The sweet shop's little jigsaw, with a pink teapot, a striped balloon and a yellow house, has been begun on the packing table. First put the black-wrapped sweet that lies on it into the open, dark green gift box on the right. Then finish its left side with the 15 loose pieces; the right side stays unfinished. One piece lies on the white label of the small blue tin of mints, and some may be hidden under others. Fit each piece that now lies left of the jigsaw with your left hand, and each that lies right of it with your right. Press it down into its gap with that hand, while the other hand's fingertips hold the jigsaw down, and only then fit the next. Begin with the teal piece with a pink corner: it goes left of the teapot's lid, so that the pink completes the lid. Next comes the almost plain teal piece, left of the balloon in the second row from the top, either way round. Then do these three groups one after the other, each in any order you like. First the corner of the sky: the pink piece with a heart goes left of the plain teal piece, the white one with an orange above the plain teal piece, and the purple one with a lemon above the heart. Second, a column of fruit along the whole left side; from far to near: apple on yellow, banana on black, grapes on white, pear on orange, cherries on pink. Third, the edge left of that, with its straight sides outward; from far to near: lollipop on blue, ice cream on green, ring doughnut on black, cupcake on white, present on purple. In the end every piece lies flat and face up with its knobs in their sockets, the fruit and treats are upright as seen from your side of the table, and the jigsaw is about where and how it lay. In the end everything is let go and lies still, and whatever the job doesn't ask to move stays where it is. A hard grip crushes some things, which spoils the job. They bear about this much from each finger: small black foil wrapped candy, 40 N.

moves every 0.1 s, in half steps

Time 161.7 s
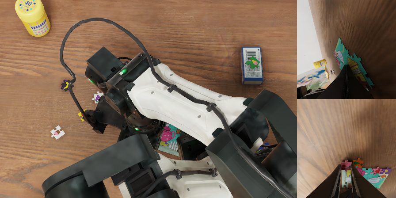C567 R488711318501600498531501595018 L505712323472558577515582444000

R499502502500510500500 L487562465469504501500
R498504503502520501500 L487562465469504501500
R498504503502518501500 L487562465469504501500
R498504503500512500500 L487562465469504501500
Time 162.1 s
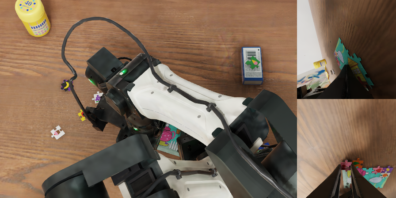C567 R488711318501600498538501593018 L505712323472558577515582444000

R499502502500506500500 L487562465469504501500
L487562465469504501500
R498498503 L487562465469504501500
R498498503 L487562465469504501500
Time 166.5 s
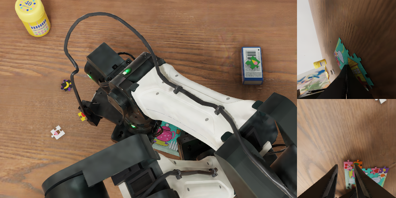C567 R484708319492600501539503592030 L505712323472558577516582444000

L487562465469504501500
L487562465469504501500
R501504498498500499469 L487562465469504501500
R501506498498500499469 L487562465469504501500
R501510498498500499492 L487562465469504501500
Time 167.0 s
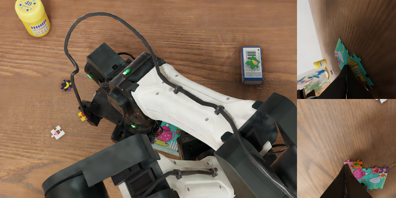C567 R484708319492600500540503592000 L505712323472558577516582444000

R504514498 L487562465469504501500
R505518496496500495500 L487562465469504501500
R504520498 L487562465469504501500
R503522499496500495500 L487562465469504501500
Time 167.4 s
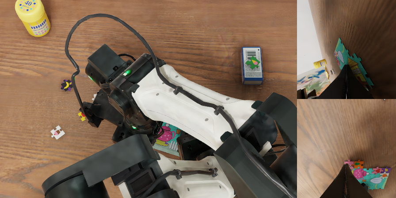C567 R485709318492600500540503592000 L505712323472558577516582444000

R504528498496500495500 L487562465469504501500
R504532498494500494500 L487562465469504501500
R506534494494500494500 L487562465469504501500
R505534496494500494500 L487562465469504501500
R506534494494500494500 L487562465469504501500
R506534494494500494500 L487562465469504501500
R506534494494500494500 L487562465469504501500
R506534494492500493500 L487562465469504501500
R506534494494500494500 L487562465469504501500
R504526498496500495500 L487562465469504501500
R502510501 L487562465469504501500
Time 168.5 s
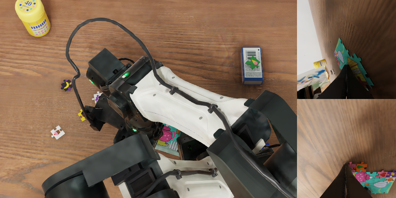C567 R485712317495600497540505592000 L505712323472558577516582444000

R502508501 L487562465469504501500
R500508500 L487562465469504501500
R507504504502500497500 L487562465469504501500
R512500507504500493500 L487562465469504501500
R515496511508500491500 L487562465469504501500
R517492514510500490500 L487562465469504501500
R513490514510500494500 L487562465469504501500
R509486512509500496500 L487562465469504501500
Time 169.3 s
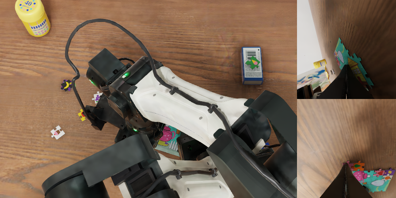C567 R486712318497600499540502592000 L505712323472558577516582444000

R507484508506500497500 L487562465469504501500
R507482508506500497500 L487562465469504501500
R503478511507500499500 L487562465469504501500
R502476513509500500500 L487562465469504501500
R502474513509500500500 L487562465469504501500
R502470513509500500500 L487562465469504501500
R502466513511500501500 L487562465469504501500
R498462515512500502500 L487562465469504501500
R502464508508500502500 L487562465469504501500
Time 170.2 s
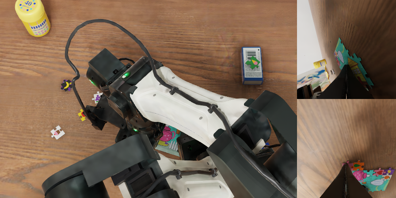C567 R487712318497600500540501592000 L505712323472558577516582444000

R507468499503500502500 L487562465469504501500
R503468502 L487562465469504501500
R503468502505500503500 L487562465469504501500
R502468505507500504500 L487562465469504501500
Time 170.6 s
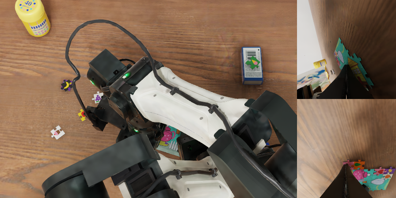C567 R487712318498600499540501592000 L505712323472558577516582444000

R502468505507500504500 L487562465469504501500
R501468507507500504500 L487562465469504501500
R500466509507500504500 L487562465469504501500
R500472509507500504500 L487562465469504501500
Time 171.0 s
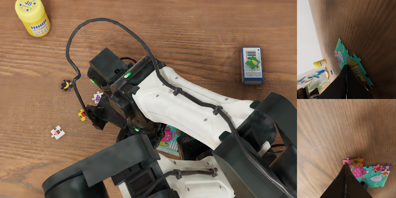C567 R487709318496600501540501592000 L505712323472558577516582444000

R501482507 L487562465469504501500
R502494504 L487562465469504501500
R503502502 L487562465469504501500
R503502502 L487562465469504501500
R503502502 L487562465469504501500
L487562465469504501500
R498510508503500502500 L487562465469504501500
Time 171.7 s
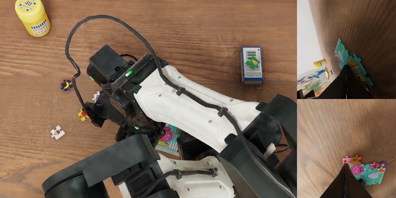C567 R487708319495600502540500592000 L505712323472558577516582444000

R491518516509500505500 L487562465469504501500
R494522510505500503500 L487562465469504501500
R501524503501500498500 L487562465469504501500
R504524498 L487562465469504501500
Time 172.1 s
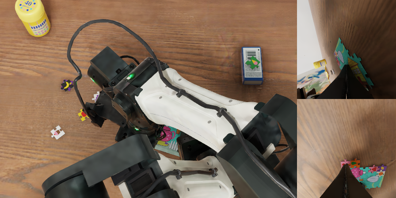C567 R486709320494600505540498592000 L505712323472558577516582444000

R504528498496500495500 L487562465469504501500
R504528498496500495500 L487562465469504501500
R504530498496500495500 L487562465469504501500
R502530497496500495500 L486562467469504501500
R504532498496500495500 L487562465469504501500
R506536494494500494500 L487562465469504501500
R509540492492500493500 L487562465469504501500
R512546486490500490500 L487562465469504501500
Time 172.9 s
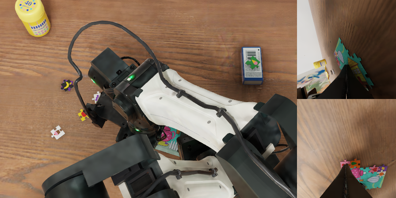C567 R487710319494600505540498592000 L505712323472558577516582444000

R517552482488500489500 L487562465469504501500
R515548486492500491500 L487562465469504501500
R511540488492500493500 L487562465469504501500
R509536492492500493500 L487562465469504501500
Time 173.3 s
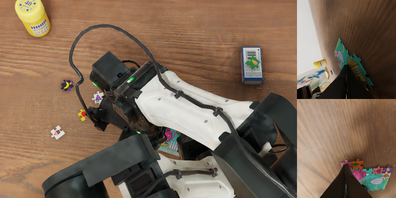C567 R487712319496600503540498592000 L505712323472558577516582444000

R509534492492500493500 L487562465469504501500
R508534491494500494500 L487562465469504501500
R505534491494500494500 L487562465469504501500
R509534489492500493500 L487562465469504501500
R509534492492500493500 L487562465469504501500
R506522494496500495500 L493538475478502499500
R501510498498500499500 L497516485486502497500
R500498500500500500500 L505494496495502493500
R498486503503500502500 L509472505503500490500
R494476506504500505500 L509464505503500490500
R493468508508500507500 L511458504505500487500
R496452519506508515500 L513456505503500486500
R502436529501518523500 L513456505503500486500
R508436546496528535500 L504448505501500487500
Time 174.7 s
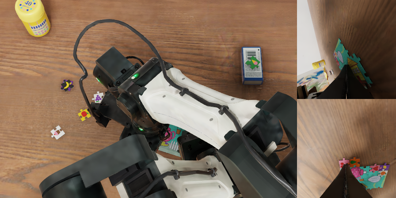C567 R489710320493600503544500590000 L506712322474560576517580442000

R514440561492538543500 L495440504498500487500
R516450562488540546500 L489432503498502487500
R510454559486540549500 L482434504496502491500
R506456547483540550500 L460450486488502493500
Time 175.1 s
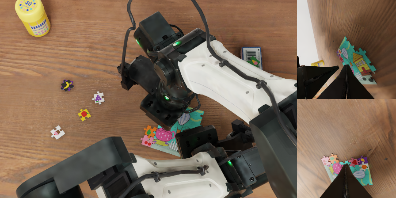C567 R495707331475597500561515577000 L505707321477565572521576438000

R506460538479538550500 L444462468479504493500
R509464528476538551500 L437470457475504491500
R509470526474538550500 L439472454472504489500
R521472500459548560500 L410478468456508484540
